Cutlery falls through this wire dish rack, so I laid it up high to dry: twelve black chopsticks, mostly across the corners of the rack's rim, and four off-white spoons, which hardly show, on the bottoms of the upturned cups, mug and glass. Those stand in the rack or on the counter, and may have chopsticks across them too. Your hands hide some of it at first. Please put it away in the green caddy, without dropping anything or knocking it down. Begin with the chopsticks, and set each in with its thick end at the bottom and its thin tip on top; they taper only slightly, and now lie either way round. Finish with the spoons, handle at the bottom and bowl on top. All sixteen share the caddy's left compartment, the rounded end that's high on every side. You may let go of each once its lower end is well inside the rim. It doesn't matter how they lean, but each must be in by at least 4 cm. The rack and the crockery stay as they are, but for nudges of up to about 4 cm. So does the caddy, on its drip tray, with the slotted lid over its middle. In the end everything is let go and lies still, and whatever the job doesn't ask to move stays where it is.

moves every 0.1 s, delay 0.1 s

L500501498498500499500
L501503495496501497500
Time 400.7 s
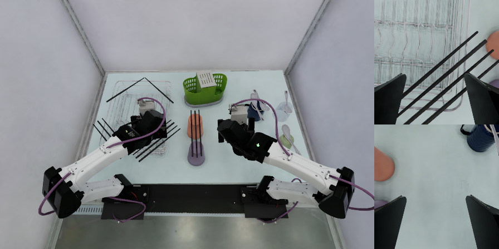C560 R547694354505554584599489501087 L459700359497565576600499505086

L495498494494500494500
L488493494492499491500
L469481497492498493500
L457469499494500494500
L444462501495502500500
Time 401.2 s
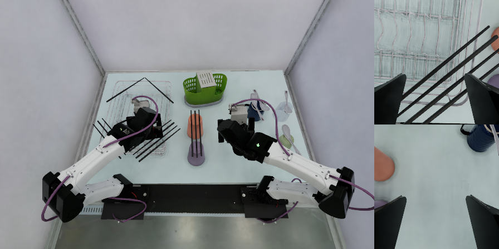C560 R547694354505554584599489501087 L455702357498572570600495508086

L436464500495505506500
L429479495493497506460
L426491491492488504460
L430503485493475497460
L436506482495467493468
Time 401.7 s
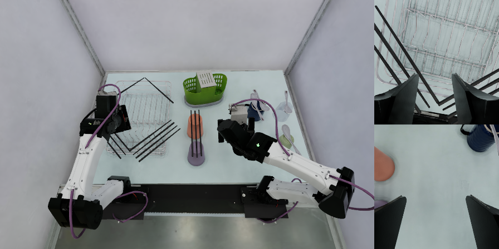C560 R547694354505554584599489501087 L423692358485577562596497527046

L448509484497467491472
L457513486497468491486
L472519492495477491500
L483524496492484491500
L493522499492491493500
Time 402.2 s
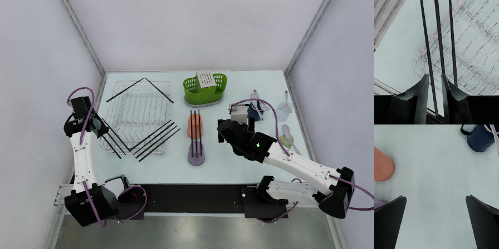C560 R547694354505554584599489501087 L404696353469582549579493560017

L498517500494495495500
L500509499497497497500
L500504499499497498500
L500502499
L500502499
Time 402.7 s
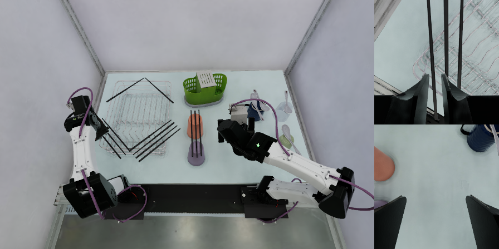C560 R547694354505554584599489501087 L402701353471587541575494566017

L500502499
L500502499
L500502498
L500501498
L500501498
